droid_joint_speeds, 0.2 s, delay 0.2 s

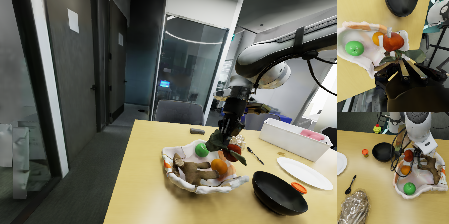R joints -3 9 22 -106 12 98 -71, 476 222 213, -35 17 -92, -93 2 36, 6. Camera 106 520 441, 93 -14 -33, -9 -98 16

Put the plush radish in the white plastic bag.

[0.14, 0.39, 0.00, 0.23, -0.09, 0.13, -0.10, 1.00]
